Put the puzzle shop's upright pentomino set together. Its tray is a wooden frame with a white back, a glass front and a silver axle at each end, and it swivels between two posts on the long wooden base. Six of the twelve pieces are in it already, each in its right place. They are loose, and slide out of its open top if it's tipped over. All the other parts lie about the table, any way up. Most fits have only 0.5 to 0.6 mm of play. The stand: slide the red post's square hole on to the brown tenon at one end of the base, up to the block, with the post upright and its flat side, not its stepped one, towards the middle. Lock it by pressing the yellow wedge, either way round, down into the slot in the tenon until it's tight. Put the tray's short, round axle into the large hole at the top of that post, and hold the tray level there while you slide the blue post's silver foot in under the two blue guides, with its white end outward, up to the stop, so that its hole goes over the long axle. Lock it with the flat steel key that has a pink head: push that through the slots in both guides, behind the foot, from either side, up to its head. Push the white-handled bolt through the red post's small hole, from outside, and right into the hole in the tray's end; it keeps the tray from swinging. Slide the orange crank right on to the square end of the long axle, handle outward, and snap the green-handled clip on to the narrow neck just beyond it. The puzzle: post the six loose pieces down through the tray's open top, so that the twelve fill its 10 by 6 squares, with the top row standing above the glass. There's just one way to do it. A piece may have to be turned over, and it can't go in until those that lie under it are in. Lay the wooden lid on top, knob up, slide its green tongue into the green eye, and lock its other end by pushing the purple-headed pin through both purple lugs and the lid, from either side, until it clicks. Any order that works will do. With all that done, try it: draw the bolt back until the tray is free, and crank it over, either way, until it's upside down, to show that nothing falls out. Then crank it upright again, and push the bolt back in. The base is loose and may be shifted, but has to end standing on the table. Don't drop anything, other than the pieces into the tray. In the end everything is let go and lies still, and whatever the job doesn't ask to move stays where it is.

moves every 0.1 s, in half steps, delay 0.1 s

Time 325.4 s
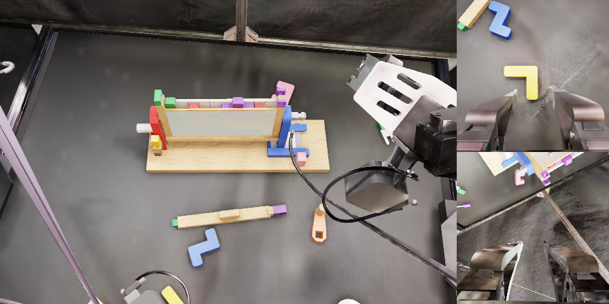C564 R542602325483560578586547482027 L474666256538587532434501575039

hold
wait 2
L504510502
L507520507
L509524509502500498500
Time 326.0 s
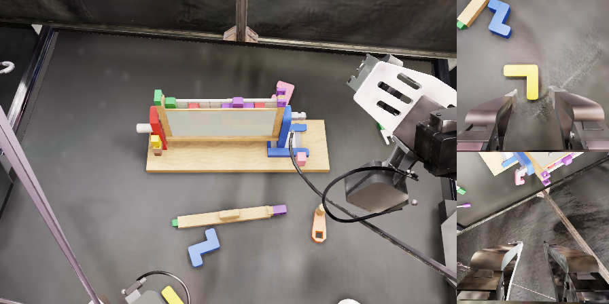C564 R542602325483560578586547482027 L474667256538587532435500576039

L509516509
L506512505
L506512505
L506514505
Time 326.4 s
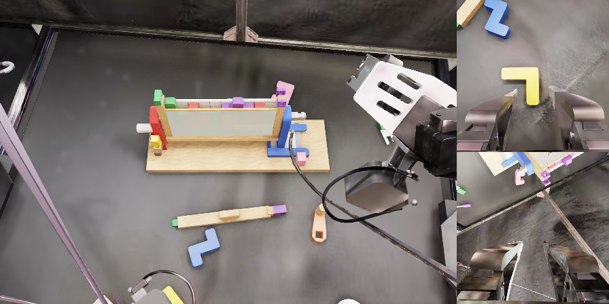C564 R542602325483560578586547482027 L476670257538586533435500576039

L507514509
L509512507
L508508505
L504506502
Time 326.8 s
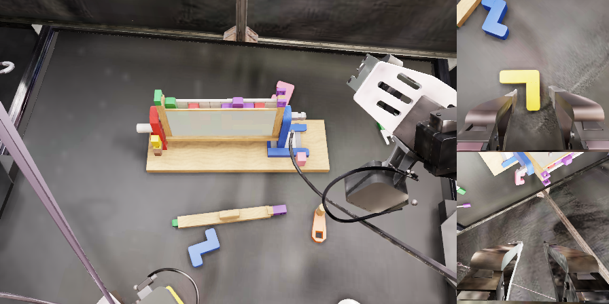C564 R542602325483560578586547482027 L477673258538586533435500576039

L504500500
hold
hold
hold
L502498500500500500461
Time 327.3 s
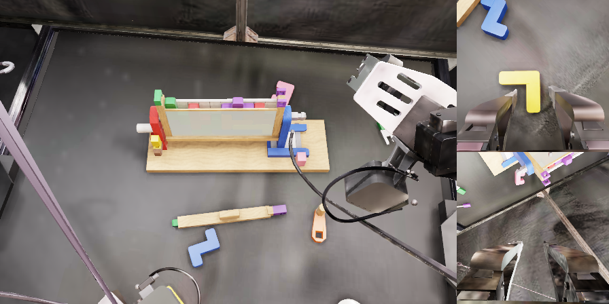C564 R542602325483560578586547482027 L477673259538586533435500576039

L502498500500500500461
L500498500500500500475
L500500500500500500486
L500500500500500500486
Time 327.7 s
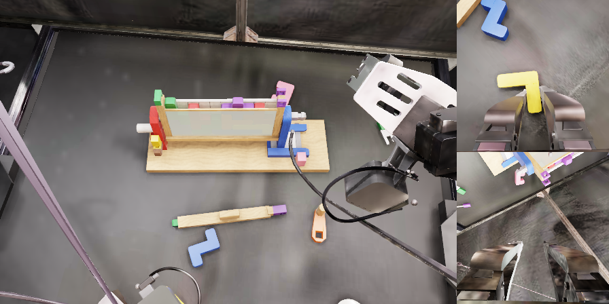C564 R542602325483560578586547482027 L477673259538586533435500576014

L500500500500500500486
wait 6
L500474502
L500448500
L504426498
L509412493
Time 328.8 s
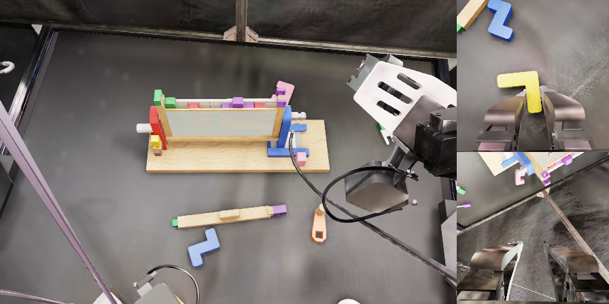C564 R542602325483560578586547482027 L476669260536587534434497576014

L509436493496500496490
L509460493496500496490
L507476491496502496490
L509480491497502494490
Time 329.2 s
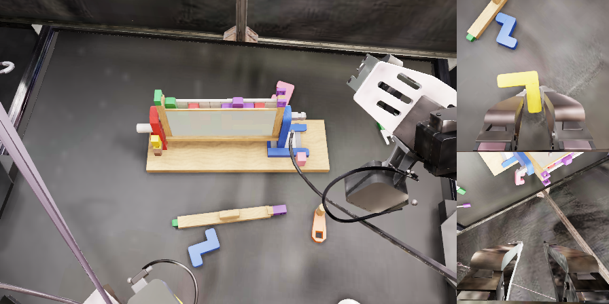C564 R542602325483560578586547482027 L476663260536587534434498575014

L509480493497502494490
L509480493497502494490
L507486493
L503490494
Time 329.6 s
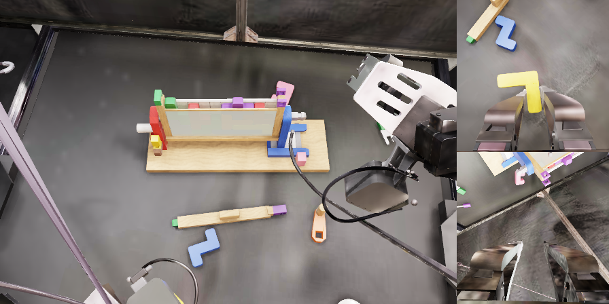C564 R542602325483560578586547482027 L477661259537587534434499575014

L502496496
L500498496
L500498496
hold
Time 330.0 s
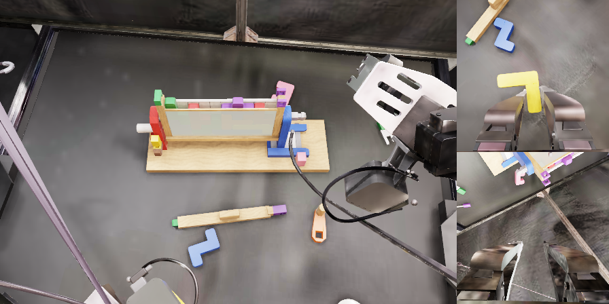C564 R542602325483560578586547482027 L477660259538586533435500576014

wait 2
L505456508494502499490
L508410517488506495490
L510382527483506493490
L511380537481504494490
L514386547479506494490
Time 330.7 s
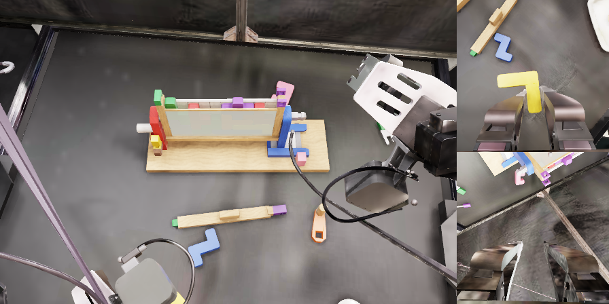C564 R542602325483560578586547482027 L478645260543587524438509578014

L518388549475508492490
L527404562469510489490
L532422567463512485490
L533448573463512485490
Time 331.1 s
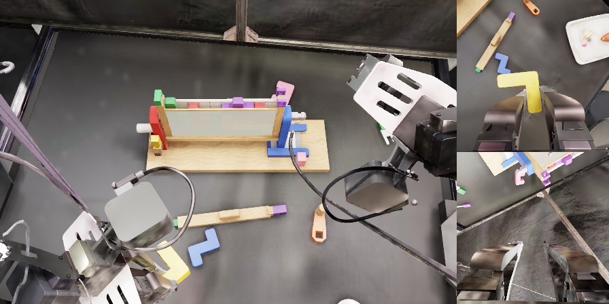C564 R542602325483560578586547482027 L482625269550586507445525580014

L529470576463510487490
L520492550473506494490
L523498552471506492490
L523504554469514493490
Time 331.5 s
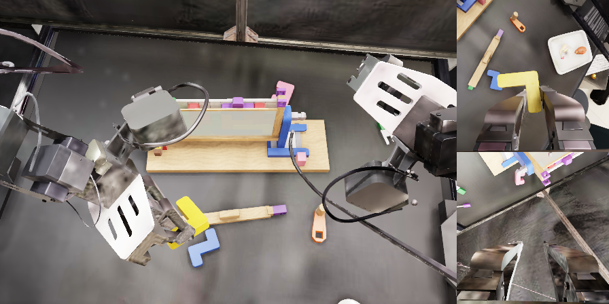C564 R542602325483560578586547482027 L487616280557581487454545577014

L520504548475506494490
L523508560471502494490
L525510554465510491490
L520512548473506494490
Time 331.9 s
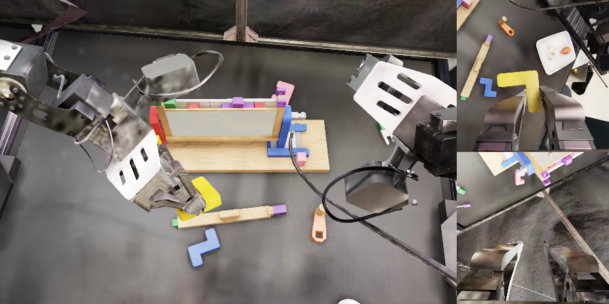C564 R542602325483560578586547482027 L491613289562572467467561572014

L523520558470504497490
L527522554465512493490
L522522546472506496490
L527512560467504495490
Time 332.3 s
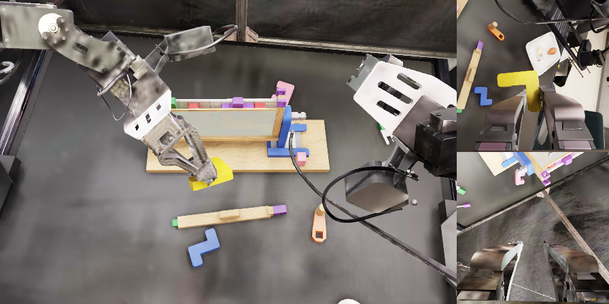C564 R542602325483560578586547482027 L494614298562564455473572564014

L533506559465512489490
L528508546473508490490
L529504560469504491490
L533504559465512487490
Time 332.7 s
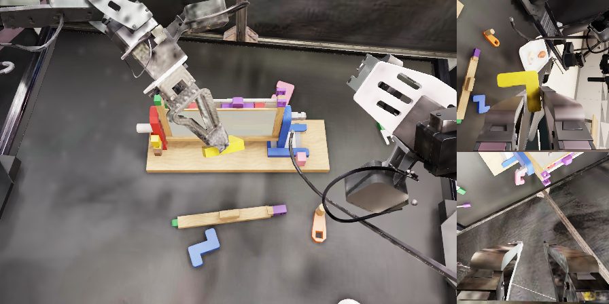C564 R542602325483560578586547482027 L498614307563551441481583552014

L526504548471508490490
L527504560471508490490
L532502563467512487490
L534500571460516483490
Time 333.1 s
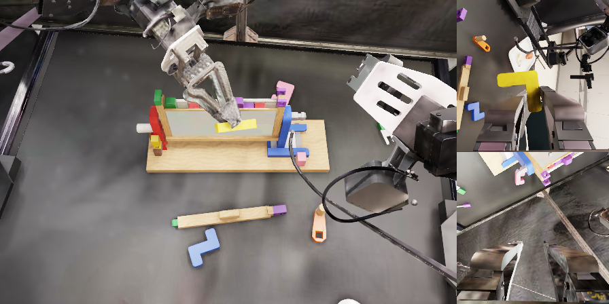C564 R542602325483560578586547482027 L502614316560537429490592538014

L533500581458512484490
L523500558471508486490
L520498546473508486490
L522494540473508486490
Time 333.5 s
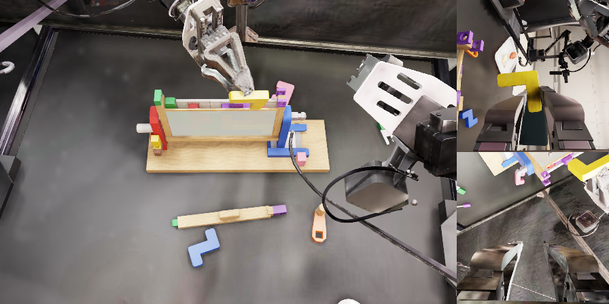C564 R542602325483560578586547482027 L506614327557519420498598521014

L522494542473508486490
L515496537479504490490
L511502529483502491490
L508508525485500493490
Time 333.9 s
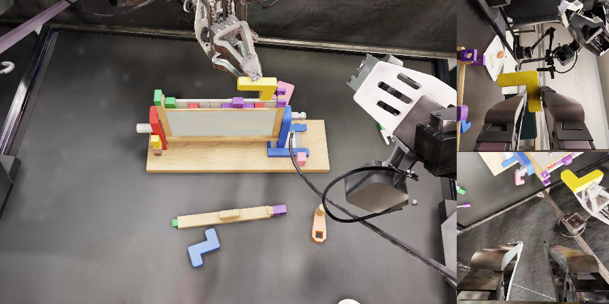C564 R542602325483560578586547482027 L509614331553508416503599511014

L508510521487500493490
L508510521487500493490
L508508519487500491490
L508508519489500493490
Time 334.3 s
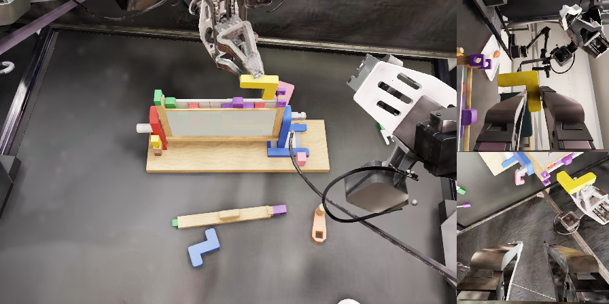C564 R542602325483560578586547482027 L509617333552502414504600506014

L506508522489500493490
L506502518491500493490
L503500516494498495490
L503496512495498494490
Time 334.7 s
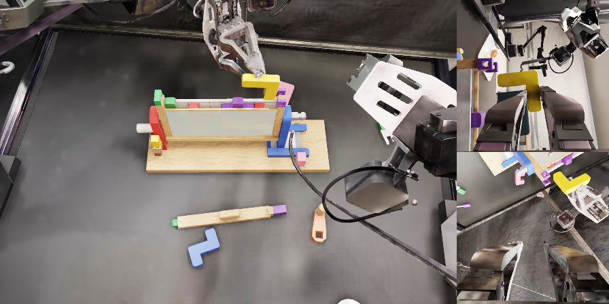C564 R542602325483560578586547482027 L510618335550499414506600502014

L501498510496498496490
L503498508496498496490
L503498508496496496490
L503496506
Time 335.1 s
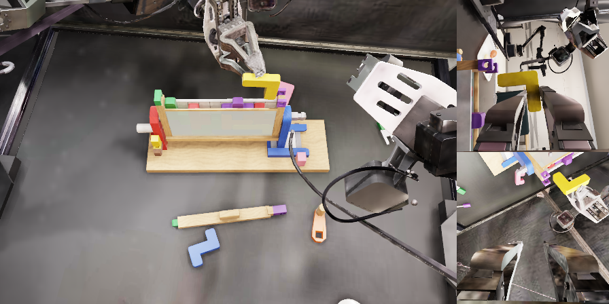C564 R542602325483560578586547482027 L510618335550498414507600501014

L501500506
L500502504
hold
hold
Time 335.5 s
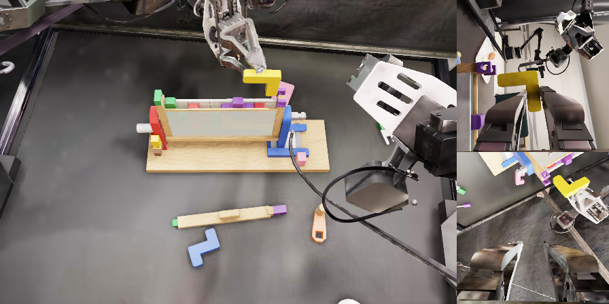C564 R542602325483560578586547482027 L510618336551496414508600501014

L500504498
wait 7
L502506498498502498490
L502514500
L502512500
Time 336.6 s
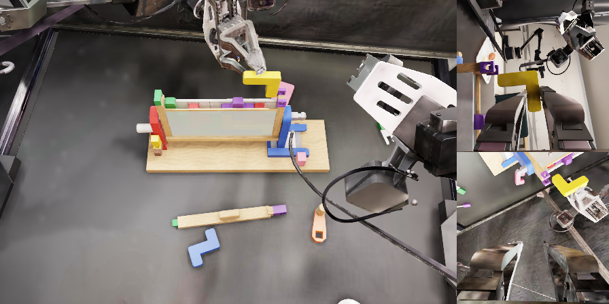C564 R542602325483560578586547482027 L511619336551496414508600500014

L502510500498500496490
L504510502497500494490
L504510502
L502504500
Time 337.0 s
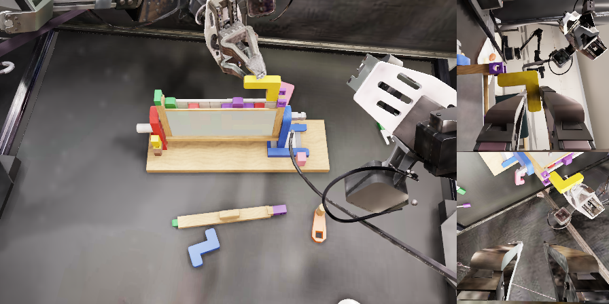C564 R542602325483560578586547482027 L511622336552494415509600498014

L502496500
L500492500
L502492498
L500492500
L500492500
L502494498
L502494500
L502494500
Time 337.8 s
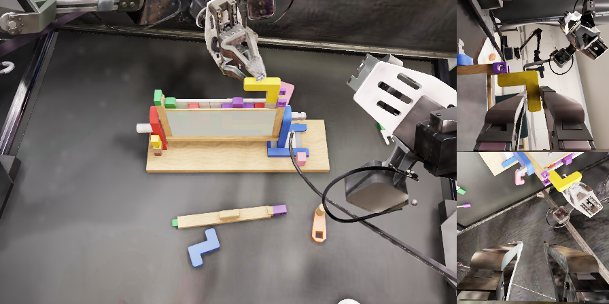C564 R542602325483560578586547482028 L511623336551493414510599498014

hold
hold
hold
hold
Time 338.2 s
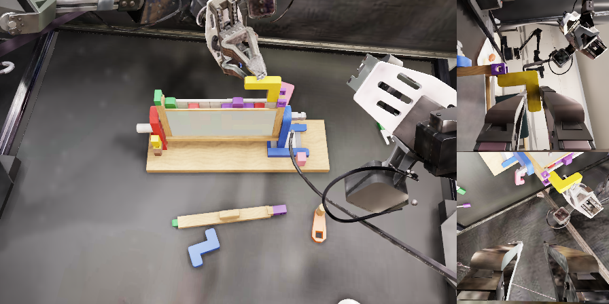C564 R542602325483560578586547482028 L511622337551493414511599498014

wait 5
L500502500
L500506502
L500508500
L500510500498500500490
L500512500
L500516500
L498516500
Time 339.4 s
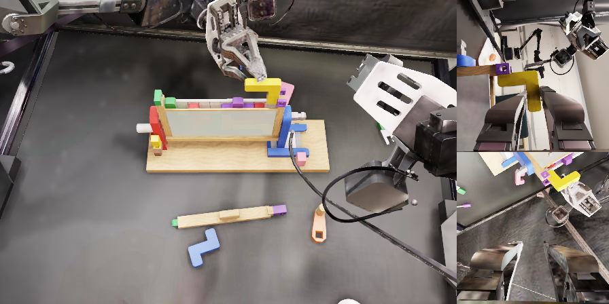C564 R542602325483560578586547482028 L511624337551493414510599498014

L500516500
L498518500
L500520500
L500520500
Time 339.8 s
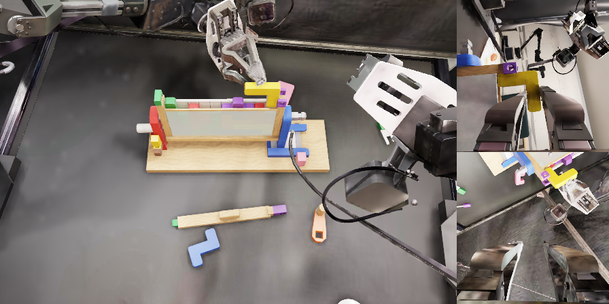C564 R542602325483560578586547482028 L511626337551492414511599497014

L500522498
L500520498
L500520500
L500514498
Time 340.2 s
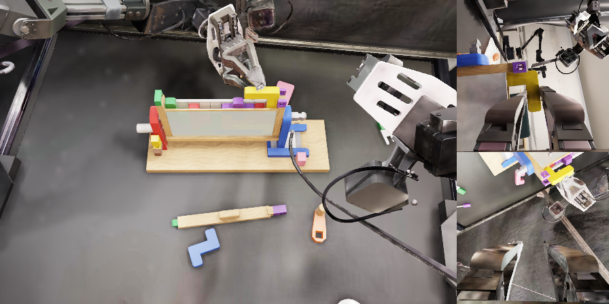C564 R542602325483560578586547482028 L511629337551492414511599497014

L498506500
L500506498
L498504500
L500504500
hold
L498504500
L500502500
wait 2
L500500500500500500514
L500500500500500500514
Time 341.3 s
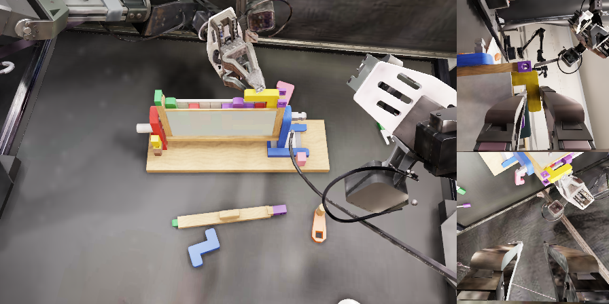C564 R542602325483560578586547482028 L511630337551492414511599497014

L500500500500500500512
hold
hold
hold
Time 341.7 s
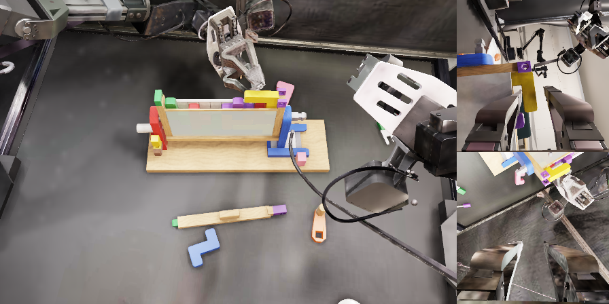C564 R542602325483560578586547482028 L511630337551492415511599497026

L491498517
L484496527
L479494534
L481492536
L485492531
